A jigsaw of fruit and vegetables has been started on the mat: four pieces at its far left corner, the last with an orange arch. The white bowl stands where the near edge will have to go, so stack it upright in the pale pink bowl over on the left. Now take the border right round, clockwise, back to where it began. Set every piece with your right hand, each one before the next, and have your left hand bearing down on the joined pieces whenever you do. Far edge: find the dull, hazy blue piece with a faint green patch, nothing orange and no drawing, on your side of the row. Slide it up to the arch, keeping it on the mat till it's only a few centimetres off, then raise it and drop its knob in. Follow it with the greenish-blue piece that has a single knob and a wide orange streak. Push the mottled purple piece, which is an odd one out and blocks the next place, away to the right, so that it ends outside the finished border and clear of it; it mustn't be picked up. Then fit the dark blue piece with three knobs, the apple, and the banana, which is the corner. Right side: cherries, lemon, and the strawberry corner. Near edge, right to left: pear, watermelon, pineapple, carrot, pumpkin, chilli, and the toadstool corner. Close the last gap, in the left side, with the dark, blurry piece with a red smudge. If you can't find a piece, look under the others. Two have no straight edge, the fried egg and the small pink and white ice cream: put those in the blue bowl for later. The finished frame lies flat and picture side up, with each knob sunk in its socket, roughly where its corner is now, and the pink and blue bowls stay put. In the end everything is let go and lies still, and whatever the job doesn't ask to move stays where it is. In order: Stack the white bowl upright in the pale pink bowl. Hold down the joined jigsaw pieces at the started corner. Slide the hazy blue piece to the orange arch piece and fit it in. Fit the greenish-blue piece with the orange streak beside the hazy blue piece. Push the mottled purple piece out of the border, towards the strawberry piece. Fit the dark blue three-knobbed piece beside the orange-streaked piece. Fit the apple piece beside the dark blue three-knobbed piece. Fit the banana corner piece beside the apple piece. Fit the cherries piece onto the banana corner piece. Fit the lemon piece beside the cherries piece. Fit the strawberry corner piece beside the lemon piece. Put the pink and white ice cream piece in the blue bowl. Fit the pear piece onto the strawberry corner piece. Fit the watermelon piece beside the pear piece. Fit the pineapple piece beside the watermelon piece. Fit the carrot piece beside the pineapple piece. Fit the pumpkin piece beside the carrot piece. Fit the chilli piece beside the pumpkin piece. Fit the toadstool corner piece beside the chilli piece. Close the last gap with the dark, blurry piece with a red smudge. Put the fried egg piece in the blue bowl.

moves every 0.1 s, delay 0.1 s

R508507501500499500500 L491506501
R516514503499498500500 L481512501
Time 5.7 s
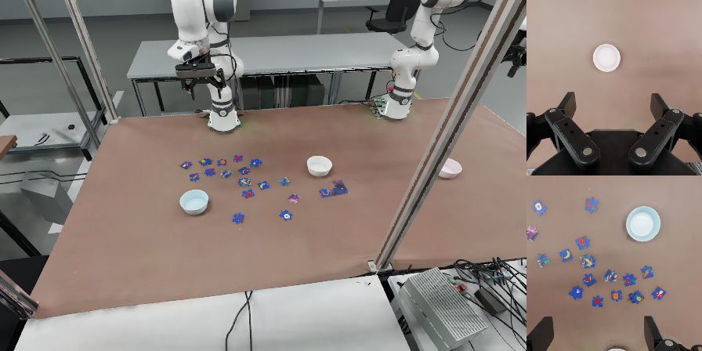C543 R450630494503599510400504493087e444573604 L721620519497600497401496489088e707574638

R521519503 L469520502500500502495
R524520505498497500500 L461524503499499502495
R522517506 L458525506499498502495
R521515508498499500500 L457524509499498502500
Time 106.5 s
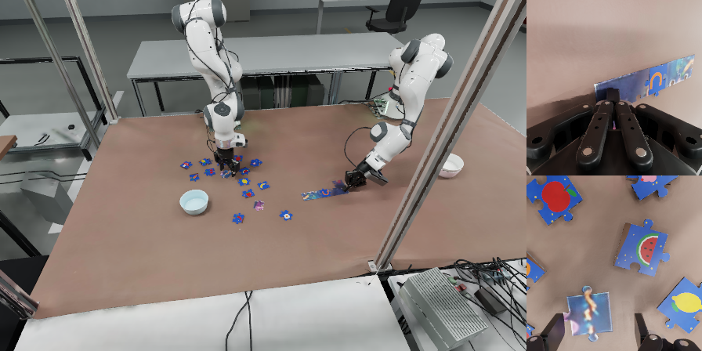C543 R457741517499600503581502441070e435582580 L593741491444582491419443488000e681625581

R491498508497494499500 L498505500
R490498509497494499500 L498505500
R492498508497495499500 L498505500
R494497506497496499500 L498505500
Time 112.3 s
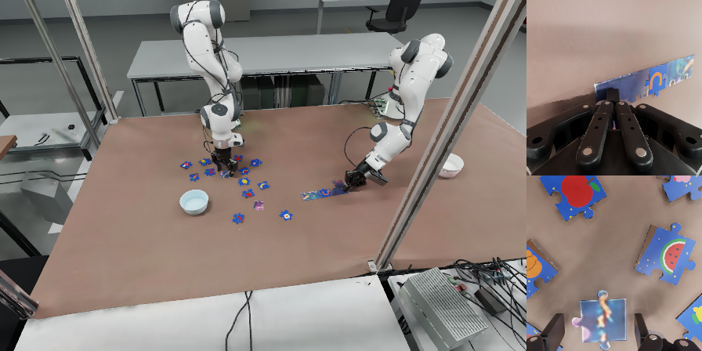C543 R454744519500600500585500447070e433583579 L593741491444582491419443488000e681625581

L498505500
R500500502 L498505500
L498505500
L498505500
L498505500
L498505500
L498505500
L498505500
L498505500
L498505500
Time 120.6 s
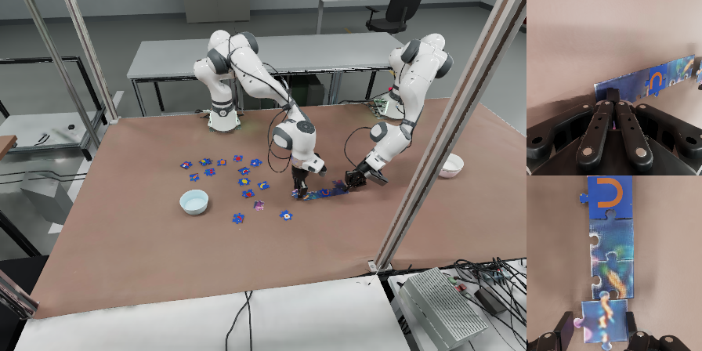C543 R539740483501600500522500402054e469610555 L593741491444582491419443488000e681625581

R499503493 L499505500
R500502496 L499505500
L498505500
L499505500
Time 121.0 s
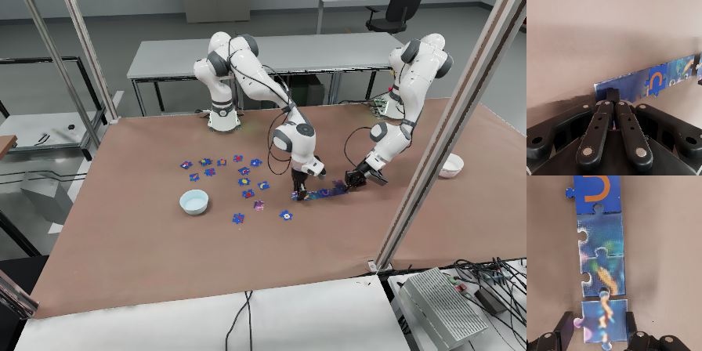C543 R539741481501600501519501402054e469612554 L593741491444582491419443488000e681625581

L498505500
R499499501 L498505500
R498499501 L499505500
R498499500 L499505500
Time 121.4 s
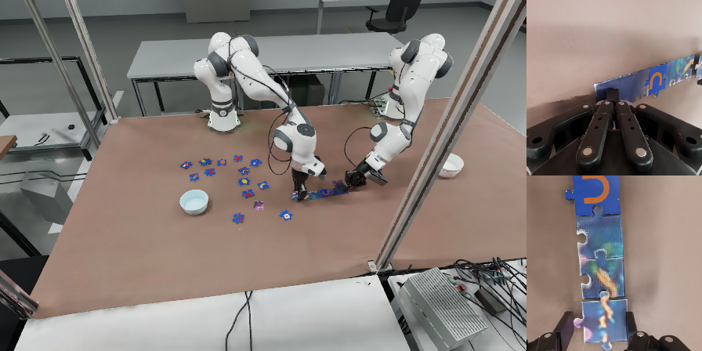C543 R539741481501600501519501402054e469612554 L593741491444582491419443488000e681625581

R497499500 L498505500
R498499500 L498505500
R498499500 L499505500
R498499501 L499505500
R498499501 L499505500
R498499501 L498505500
R499499501 L499505500
R499499501 L499505500
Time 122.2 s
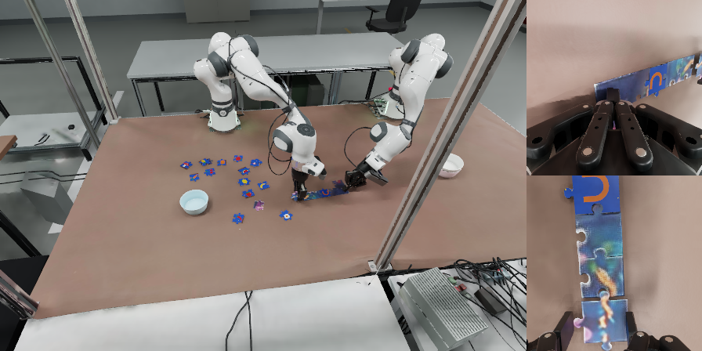C543 R539741481501600500519500402054e469612554 L593741491444582491419443488000e681625581

R499499501 L499505500
R499499501 L498505500
R499501502 L499505500
R499502502 L498505500
R499504502 L499505500
R499506502 L499505500
R499506502 L499505500
R500505502 L499505500
R501504501 L499505500
R501504501 L499505500
R501503501 L499505500
R501503501 L499505500
R501503500 L499505500
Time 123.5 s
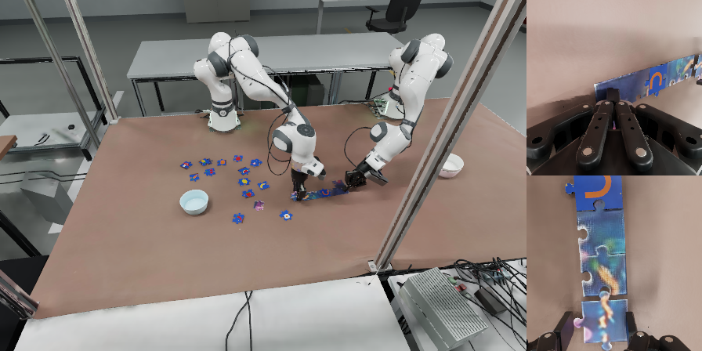C543 R538742481500600501519501402054e469612554 L593741491444582491419443488000e681625581

R502502499 L499505500
R502502499 L499505500
R502502499 L499505500
R502502499 L499505500
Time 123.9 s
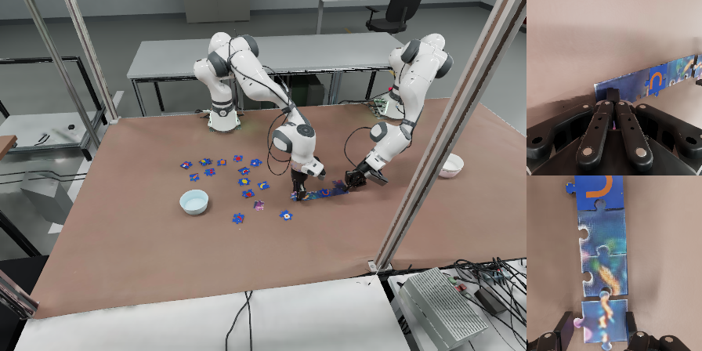C543 R538742482500600500519500402054e469612554 L593741491444582491419443488000e681625581

L499505500
L499505500
L499505500
L499505500
L499505500
L499505500
L499505500
L499505500
L499505500
L498505500
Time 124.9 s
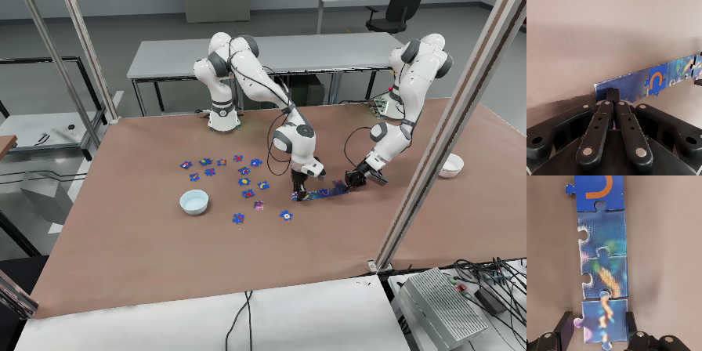C543 R539743482500600500520500402054e469613554 L593741491444582491419443488000e681625581

L499505500
L499505500
L499505500
L499505500
L499505500
L499505500
L499505500
R501500498 L499505500
L499505500
L499505500
L499505500
L499505500
L499505500
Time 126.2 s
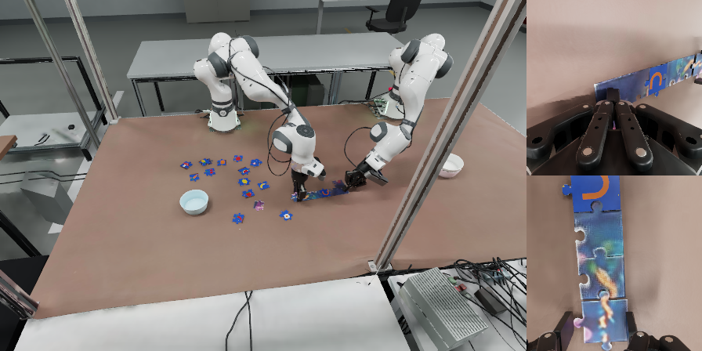C543 R539743481501600500519500402054e469613554 L593741491444582491419443488000e681625581

L499505500
L499505500
L499505500
L499505500
L499505500
L499505500
L499505500
L499505500
L499505500
L499505500
R499499501 L499505500
L499505500
L499505500
L499505500
L499505500
L499505500
L499505500
L499505500
L499505500
L499505500
L499505500
R499499501 L499505500
L499505500
L499505500
L499505500
L499505500
L499505500
L499505500
L499505500
L499505500
L499505500
L499505500
L499505500
L499505500
L499505500
L499505500
L499505500
L499505500
L499505500
L499505500
L499505500
L499505500
R500500500500500500514 L499505500
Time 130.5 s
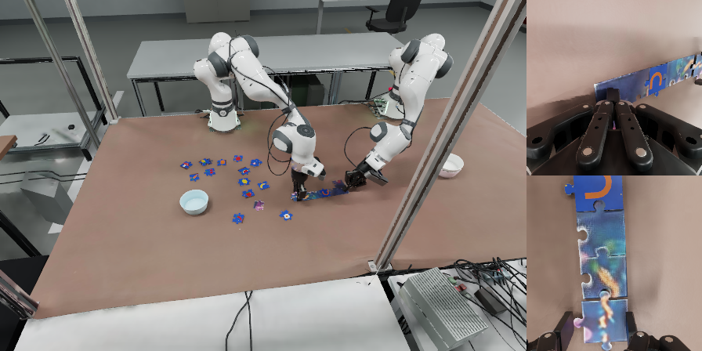C543 R539743481500600500520500402054e469613554 L593741491444582491419443488000e681625581

R500500500500500500508 L499505500
R500500500500500500508 L499505500
L499505500
L499505500
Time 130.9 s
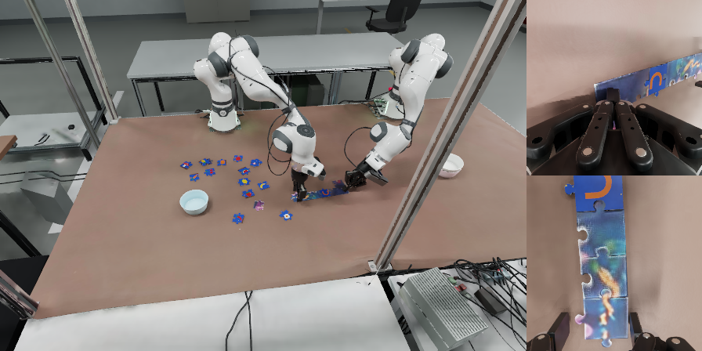C543 R539743481500600500520500402062e469613554 L593741491444582491419443488000e681625581

L499505500
L499505500
L499505500
L499505500
L499505500
R496490503500498500500 L499505500
R491479506500495500500 L499505500
R482469513500490500500 L499505500
R474464520500487500500 L499505500
R471465523501487500494 L499505500
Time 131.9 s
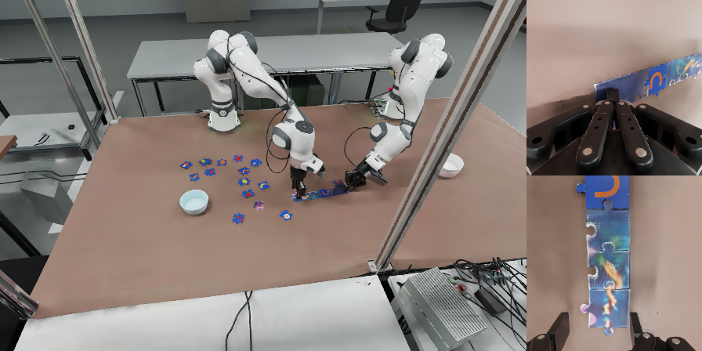C543 R537739482500600500523500403062e468610555 L593741491444582491419443488000e681625581

R472469523501487500494 L499505500
R478477520501490500494 L499505500
R485484516501492499500 L499505500
R494491511501495499500 L499505500
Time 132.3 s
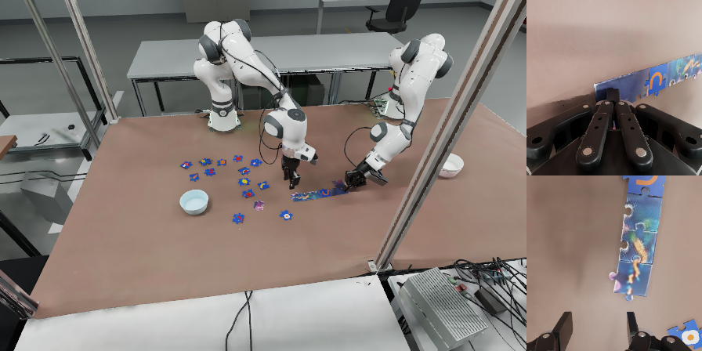C543 R528729487499600500536500407056e461599561 L593741491444582491419443488000e681625581

R500496506501497498500 L499505500
R504498503 L499505500
R505499501 L499505500
R506499499 L499505500
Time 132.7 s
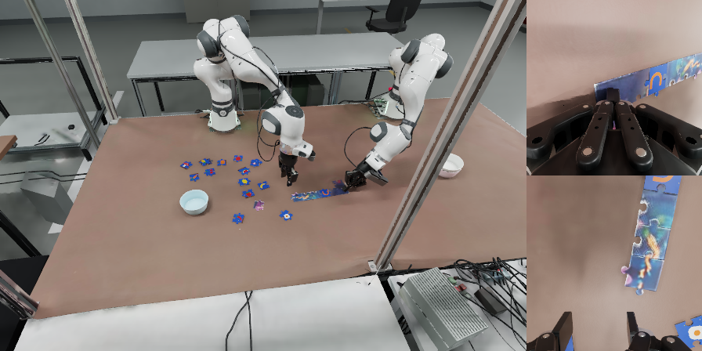C543 R526727490498600500539501408056e460596563 L593741491444582491419443488000e681625581

R506498499 L499505500
R506498499 L499505500
R505499499 L499505500
R503499498 L499505500
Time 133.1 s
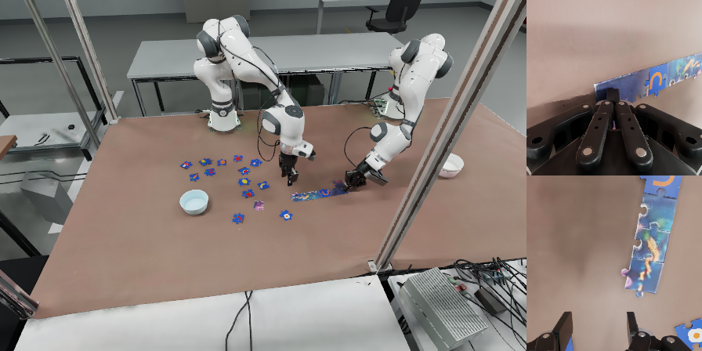C543 R526727490499600500540501408056e460596563 L593741491444582491419443488000e681625581

R502500499 L499505500
L499505500
L499505500
L499505500
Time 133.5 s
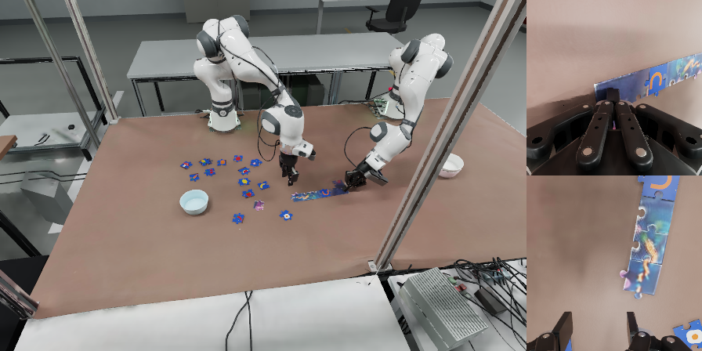C543 R527727490500600500540500408056e459596563 L593741491444582491419443488000e681625581

R499500500e500500500 L499505500
R496500502500498500500e500498502 L499505500
R492501505501494501500e499496504 L499505500
R485501508501491501500e498493507 L499505500
R478501513502488502500e498489511 L499505500
R470500517502485502500e497484516 L499505500
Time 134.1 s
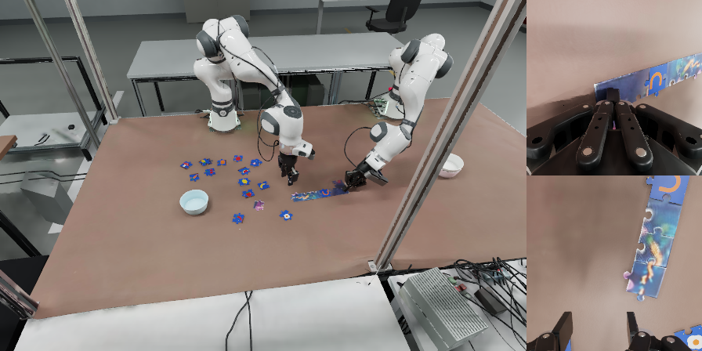C543 R526728491501600502546501411056e459596564 L593741491444582491419443488000e681625581

R465499519501482502500e496481520 L499505500
R460498522501480502500e496478524 L499505500
R457497525502479502500e495477526 L499505500
R454497528502478502500e495476529 L499505500
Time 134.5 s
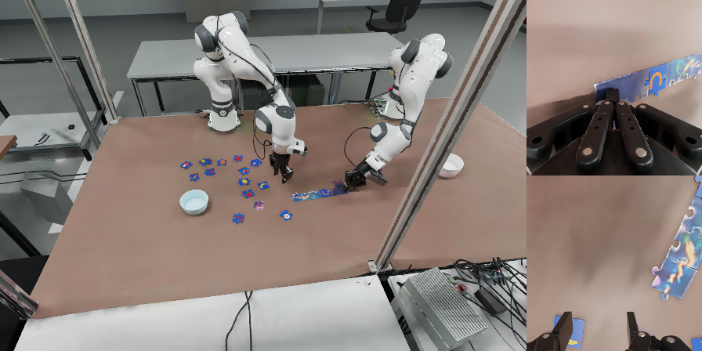C543 R518728496500600505562504422056e458592567 L593741491444582491419443488000e681625581

R452496529502477501500e495476530 L499505500
R451496531502476501500e495476532 L499505500
R450496532502476500500e494477534 L499505500
R451495533502476499500e494477535 L499505500
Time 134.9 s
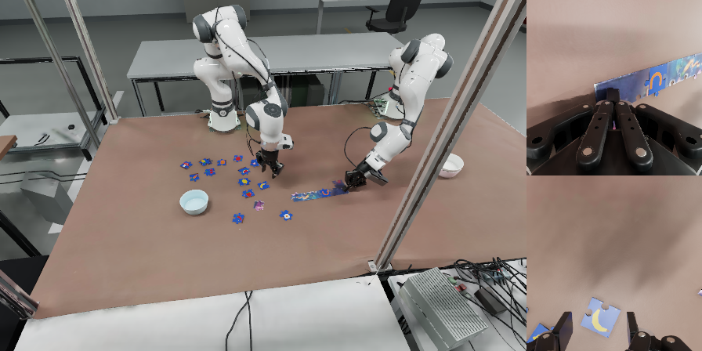C543 R505729503499600509579507440056e456587574 L593741491444582491419443488000e681625581

R452494534502476499500e494478535 L499505500
R454494534501477498500e494479536 L499505500
R457494534501478498500e494481536 L499505500
R459494533500479497500e494482535 L499505500
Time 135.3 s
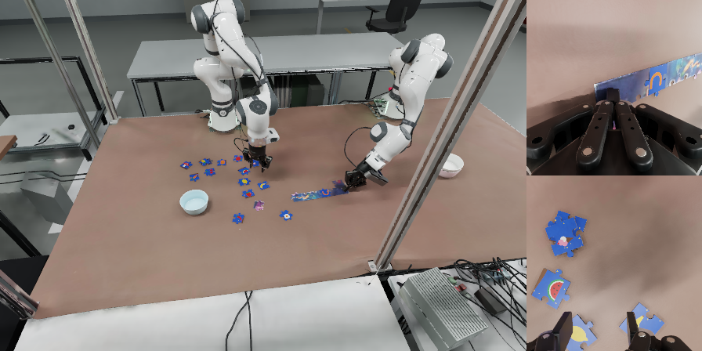C543 R491729512499599513592506462056e454582582 L593741491444582491419443488000e681625581

R462494531500481497500e494484534 L499505500
R466494529500483497500e495486532 L499505500
R470494526500484498500e495488530 L499505500
R475494523499486498500e496490527 L499505500
